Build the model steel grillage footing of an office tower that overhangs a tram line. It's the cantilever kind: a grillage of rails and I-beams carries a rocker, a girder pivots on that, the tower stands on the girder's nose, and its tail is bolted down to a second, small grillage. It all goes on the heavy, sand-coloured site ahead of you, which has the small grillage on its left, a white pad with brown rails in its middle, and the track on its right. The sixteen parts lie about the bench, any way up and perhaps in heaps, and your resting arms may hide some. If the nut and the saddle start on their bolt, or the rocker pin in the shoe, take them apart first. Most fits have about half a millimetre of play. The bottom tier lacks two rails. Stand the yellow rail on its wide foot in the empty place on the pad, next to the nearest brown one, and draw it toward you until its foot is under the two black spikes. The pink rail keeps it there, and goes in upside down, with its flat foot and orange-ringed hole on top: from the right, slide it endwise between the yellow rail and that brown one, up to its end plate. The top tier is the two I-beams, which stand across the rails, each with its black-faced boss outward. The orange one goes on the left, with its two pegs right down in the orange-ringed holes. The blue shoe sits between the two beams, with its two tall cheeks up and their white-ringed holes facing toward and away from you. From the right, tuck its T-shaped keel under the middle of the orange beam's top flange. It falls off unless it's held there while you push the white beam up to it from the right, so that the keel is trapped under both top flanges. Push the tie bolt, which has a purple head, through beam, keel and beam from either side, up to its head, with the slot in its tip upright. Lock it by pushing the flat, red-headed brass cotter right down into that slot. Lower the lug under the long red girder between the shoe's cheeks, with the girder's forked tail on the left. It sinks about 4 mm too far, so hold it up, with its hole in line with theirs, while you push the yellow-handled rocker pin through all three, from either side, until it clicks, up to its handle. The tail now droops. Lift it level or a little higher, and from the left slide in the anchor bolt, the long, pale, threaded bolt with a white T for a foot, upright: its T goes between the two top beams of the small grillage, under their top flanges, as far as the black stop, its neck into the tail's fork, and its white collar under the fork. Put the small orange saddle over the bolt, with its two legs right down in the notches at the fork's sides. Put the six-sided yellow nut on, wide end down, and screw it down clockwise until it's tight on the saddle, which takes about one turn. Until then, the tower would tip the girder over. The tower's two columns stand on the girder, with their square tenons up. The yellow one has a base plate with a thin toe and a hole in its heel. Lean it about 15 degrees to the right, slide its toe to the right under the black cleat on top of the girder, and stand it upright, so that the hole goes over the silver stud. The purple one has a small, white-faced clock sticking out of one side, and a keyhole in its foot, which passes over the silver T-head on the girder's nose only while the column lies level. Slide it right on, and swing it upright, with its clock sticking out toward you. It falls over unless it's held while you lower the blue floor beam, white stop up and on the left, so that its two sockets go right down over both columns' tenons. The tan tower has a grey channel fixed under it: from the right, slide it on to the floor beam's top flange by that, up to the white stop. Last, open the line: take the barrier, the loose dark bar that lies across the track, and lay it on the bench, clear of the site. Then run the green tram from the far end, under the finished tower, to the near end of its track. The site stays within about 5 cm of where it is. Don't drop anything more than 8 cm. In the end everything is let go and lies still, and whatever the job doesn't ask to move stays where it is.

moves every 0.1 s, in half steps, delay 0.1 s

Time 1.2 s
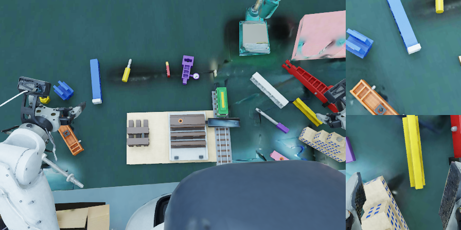C575 R617725318472584547582496557068e638660211 L421698321517558580598500480120e432692200

R504534521472494479500
R502530522472494481500
R497528526474494483500
R495526526477496486500
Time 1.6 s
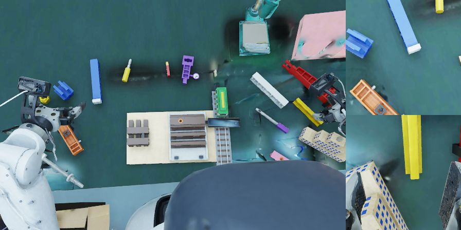C575 R619734320485596525579497561068e636661226 L421698321517558580598500480120e432692200

R494522521481496488500
R496518518483496488500
R497510512491498493500e492490535
R497508510492498497500e499482528
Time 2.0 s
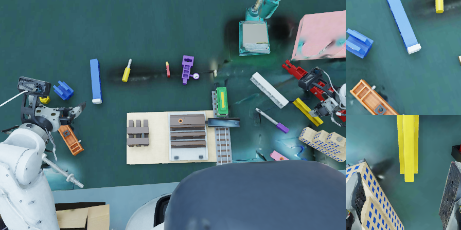C575 R618738323493599512577498564068e629667238 L421698321517558580598500480120e432692200

R508510505491498493500
R501512506491498493500
R499514506489498493500
R499514508489498493500e486488537
